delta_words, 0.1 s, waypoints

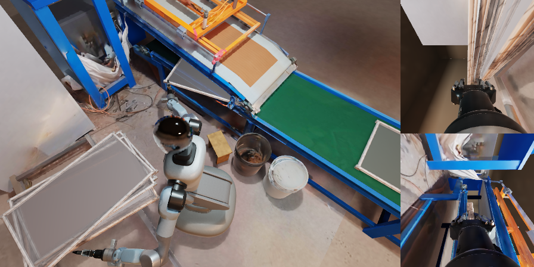R -307 1435 1453, -20 0 98, 0 -100 0, 27. L -780 1506 43, -100 1 6, 1 100 -1, 48. Camera 1947, 0 85 52, 100 0 0

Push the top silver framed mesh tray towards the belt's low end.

R right 20 down 10 away 30 tipaway 0 close 27 L right 0 tipaway 0 close 1
